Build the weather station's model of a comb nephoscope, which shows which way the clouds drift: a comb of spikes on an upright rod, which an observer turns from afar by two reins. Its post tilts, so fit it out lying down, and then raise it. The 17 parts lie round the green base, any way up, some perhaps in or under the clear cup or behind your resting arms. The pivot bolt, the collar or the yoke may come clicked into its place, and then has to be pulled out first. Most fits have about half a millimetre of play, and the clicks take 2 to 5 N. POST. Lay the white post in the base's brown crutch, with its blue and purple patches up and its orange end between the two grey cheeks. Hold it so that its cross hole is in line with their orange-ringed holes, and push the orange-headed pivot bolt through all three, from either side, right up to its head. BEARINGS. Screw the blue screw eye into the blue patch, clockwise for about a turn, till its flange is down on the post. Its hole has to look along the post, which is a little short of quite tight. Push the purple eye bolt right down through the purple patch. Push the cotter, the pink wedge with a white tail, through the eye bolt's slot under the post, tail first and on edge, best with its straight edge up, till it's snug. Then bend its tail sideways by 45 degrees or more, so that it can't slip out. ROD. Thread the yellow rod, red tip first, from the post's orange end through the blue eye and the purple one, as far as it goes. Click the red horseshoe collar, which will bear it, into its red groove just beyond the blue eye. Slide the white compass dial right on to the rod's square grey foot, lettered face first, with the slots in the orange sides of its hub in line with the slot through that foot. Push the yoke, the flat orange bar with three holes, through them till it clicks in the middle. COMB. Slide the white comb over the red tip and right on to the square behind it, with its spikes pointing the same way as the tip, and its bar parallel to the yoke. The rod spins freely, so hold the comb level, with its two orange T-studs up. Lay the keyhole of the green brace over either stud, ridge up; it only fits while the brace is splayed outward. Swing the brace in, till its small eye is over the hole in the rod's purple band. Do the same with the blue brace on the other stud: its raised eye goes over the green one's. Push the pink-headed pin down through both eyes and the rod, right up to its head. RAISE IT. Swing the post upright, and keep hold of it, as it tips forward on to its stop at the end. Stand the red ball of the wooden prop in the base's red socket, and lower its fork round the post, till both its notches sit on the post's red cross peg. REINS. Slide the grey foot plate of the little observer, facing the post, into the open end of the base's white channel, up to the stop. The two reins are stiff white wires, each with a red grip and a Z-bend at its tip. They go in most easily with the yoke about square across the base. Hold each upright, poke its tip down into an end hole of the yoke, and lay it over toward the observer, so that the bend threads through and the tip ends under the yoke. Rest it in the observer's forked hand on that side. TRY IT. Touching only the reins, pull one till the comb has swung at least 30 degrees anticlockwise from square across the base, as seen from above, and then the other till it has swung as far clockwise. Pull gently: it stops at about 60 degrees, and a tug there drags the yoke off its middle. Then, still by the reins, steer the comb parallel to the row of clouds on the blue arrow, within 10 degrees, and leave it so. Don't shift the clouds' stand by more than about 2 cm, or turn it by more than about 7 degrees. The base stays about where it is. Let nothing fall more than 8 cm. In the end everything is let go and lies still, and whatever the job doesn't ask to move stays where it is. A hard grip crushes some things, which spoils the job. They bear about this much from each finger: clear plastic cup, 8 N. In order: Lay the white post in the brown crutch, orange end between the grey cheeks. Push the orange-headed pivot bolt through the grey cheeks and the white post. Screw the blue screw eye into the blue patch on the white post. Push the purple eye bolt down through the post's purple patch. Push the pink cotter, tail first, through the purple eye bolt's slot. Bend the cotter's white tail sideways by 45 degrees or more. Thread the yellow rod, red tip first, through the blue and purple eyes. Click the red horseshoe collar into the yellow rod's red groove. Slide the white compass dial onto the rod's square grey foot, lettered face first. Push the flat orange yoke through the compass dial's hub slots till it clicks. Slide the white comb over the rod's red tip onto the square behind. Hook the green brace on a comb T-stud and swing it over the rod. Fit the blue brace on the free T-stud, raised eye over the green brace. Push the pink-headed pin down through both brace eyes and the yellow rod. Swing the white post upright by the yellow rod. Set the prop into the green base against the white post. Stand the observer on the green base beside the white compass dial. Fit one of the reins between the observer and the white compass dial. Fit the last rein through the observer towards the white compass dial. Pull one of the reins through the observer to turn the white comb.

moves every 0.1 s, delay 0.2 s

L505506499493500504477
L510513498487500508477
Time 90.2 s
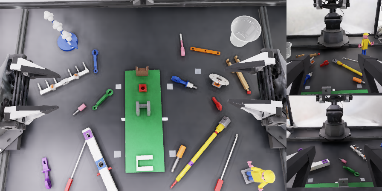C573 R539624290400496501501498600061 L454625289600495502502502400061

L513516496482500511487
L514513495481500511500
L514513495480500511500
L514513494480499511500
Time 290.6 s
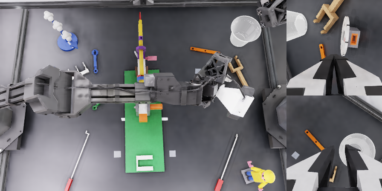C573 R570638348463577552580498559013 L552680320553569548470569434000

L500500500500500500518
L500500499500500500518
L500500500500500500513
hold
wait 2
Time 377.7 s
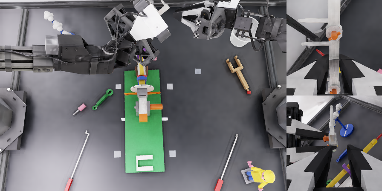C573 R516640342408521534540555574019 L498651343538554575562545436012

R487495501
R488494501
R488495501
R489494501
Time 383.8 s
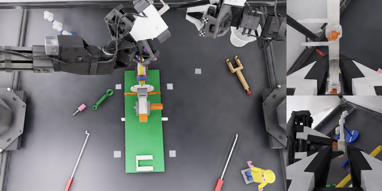C573 R518635341407516534537554575019 L498651343538554575562545436012

R500508498
R500504499
hold
hold
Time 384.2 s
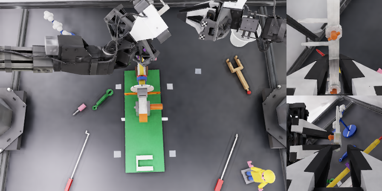C573 R519638340408519533538554575019 L498651343538554575562545436012

hold
hold
R491501504
R484501505
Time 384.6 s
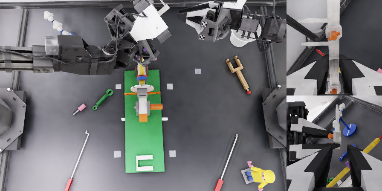C573 R519638340408520533538554575019 L498651343538554575562545436012

R483497505
R483495502
R484495502
R485495502
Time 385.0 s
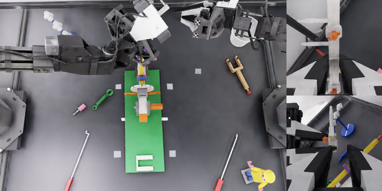C573 R516640342408521533539555573019 L498651343538554575562545436012

R488495501
R489494500
R489495500
R489494500
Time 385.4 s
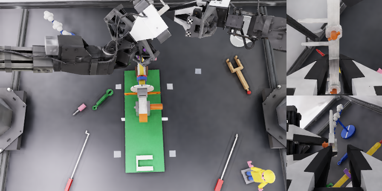C573 R512641344408521533540556573019 L498651343538554575562545436012

R490493500
R491493499
R492492499
R494491498 L502500498
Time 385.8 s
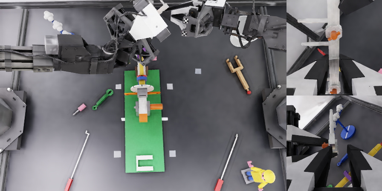C573 R510642344408522533540555573019 L497651343537554575563545437012

R495490499502498502500 L502500497
R495490498502498502500 L502500497
R496491499501499502480 L502500498
R497493500501500502480
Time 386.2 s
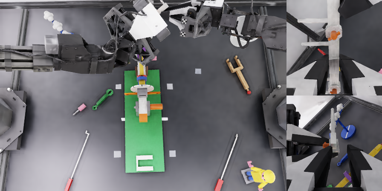C573 R509642344408522533539555574019 L497651343537554575563545437012

R499495502501500501492
R500495502500500501495
R500496502500500501495
R500496502501500501495
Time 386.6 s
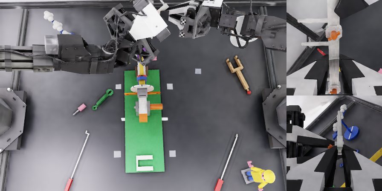C573 R508641343407521532538555575005 L497651343537554575563545437012

R500497501
R500497501
R500497501
R500497501
R499498501
R500498501
R500498501
R500498501
L501500498
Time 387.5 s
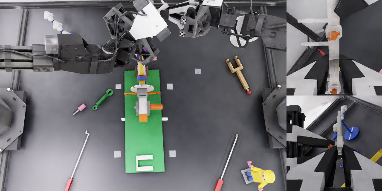C573 R508640344407520532537555575005 L497651344537554576563545437012

L501500498
L501500498
L501501498
L501502498
L501501498
L500500499
L500500500
L500501500500500500514
hold
L499501500500500500496
R500502499 L498501502500499500489
R500503498 L498501502500499500493
R500503498 L498502501
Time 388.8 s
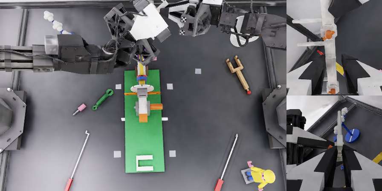C573 R508639344407519532537555575005 L498650343538554575562546436017

R500503498 L498501502
R500503498 L498501501
R500503498 L498501501499499500507
R500503499 L498501501499499500507
R500503499 L498501502500499500505
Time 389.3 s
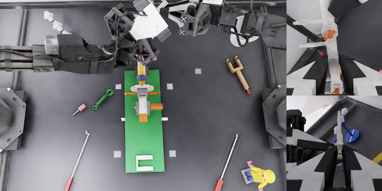C573 R508639344407519532537555575005 L498650343538554575562546436015

R500502499 L498500504
R500502499 L498500504
R501502499 L498500504
R501502499 L496498499
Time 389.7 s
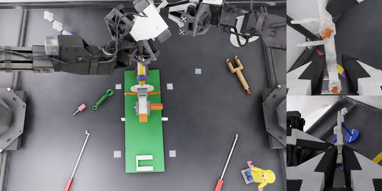C573 R508639344407519532537555575005 L498651343538554575562545436020

L494493495
L492489490
L492484485
L492482481
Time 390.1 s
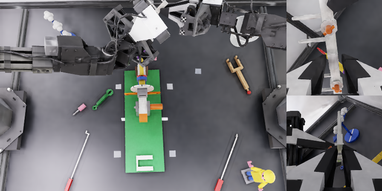C573 R508640344407519532537555575005 L497651342537554576562546437020

L490481479
L493486485
L496491493
L498496498
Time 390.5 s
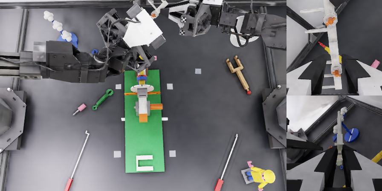C573 R508640344407519532537555575005 L494646336537554576563545437020

L498496500
L498496500
L499496500
L499497500
L500498500
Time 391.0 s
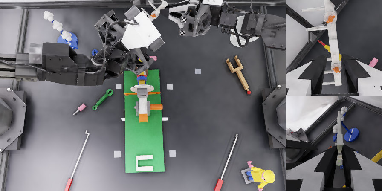C573 R508640344407519532537555575005 L493645335537554576563545437020

hold
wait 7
R500498508495504504495
R501497515491508509495
R500496519487510512495
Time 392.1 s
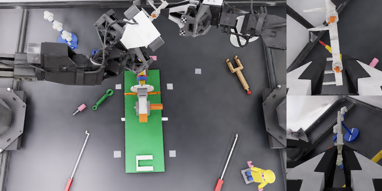C573 R508640344407519532537556574005 L493645335537554576563545437020

R500499522486511513495
R499499523485511513495
R497500523485511513495
R496502524485511513495
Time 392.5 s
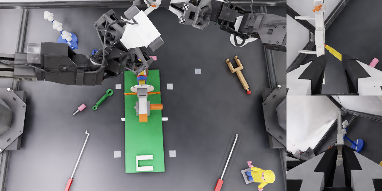C573 R508637349409511541536571561005 L493645335537554576563545437020

R494505524485511514495
R492513524485510514495
R490521523484509514495
R490529521485509513495
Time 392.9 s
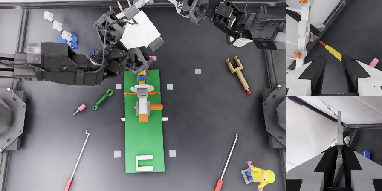C573 R508639357415506552531586541005 L493645335537554576563545437020

R491533519487508512495
R492527513491506509495
R493528511492505508495
R494531512492506509495
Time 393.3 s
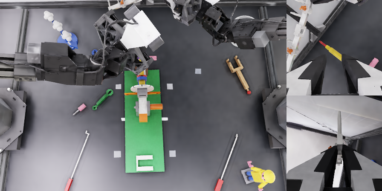C573 R506649366421504561521595521005 L493645335537554576563545437020

R495533511492507508495
R498531509493507508495
R500527507495506507495
R500523506496504505495
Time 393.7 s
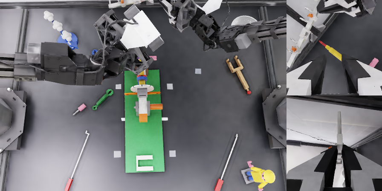C573 R506660370427503568513599509005 L493645335537554576563545437020

R499518505497503504495
R498515504497503504495
R498512502498502503495
R497508497
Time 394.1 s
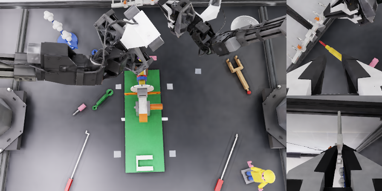C573 R508668373432503573507600503005 L493645335537554576563545437020

R496506493500500501495
R496505490499500501495
R497506489
R498507488499500501495
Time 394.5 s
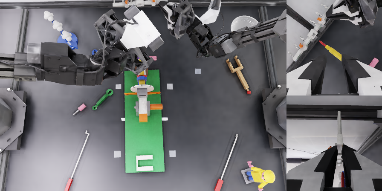C573 R508670374434502575505600501005 L493645335537554576563545437020

R499508490
R499507492
R498505494
R499505496
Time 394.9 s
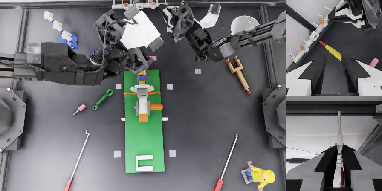C573 R508670371435501576503600501005 L493645335537554576563545437020

R498505496
R498505496
R498503496
R499502497
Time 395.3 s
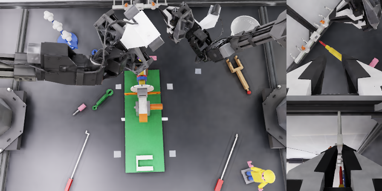C573 R508671371435502576503600501005 L493645335537554576563545437020

hold
hold
hold
hold
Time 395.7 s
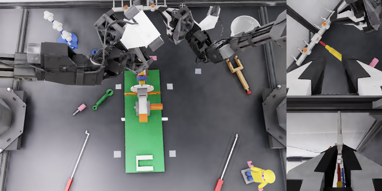C573 R508672370434502575504600500005 L493645335537554576563545437020

R500500496
R500500492
R499499489
R499498489
R500496493
R500496493
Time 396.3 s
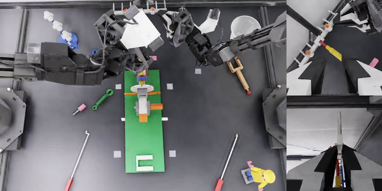C573 R508673368434503575504600500005 L493645335537554576563545437020

R500495492
R500495492
R499494491
R499494490
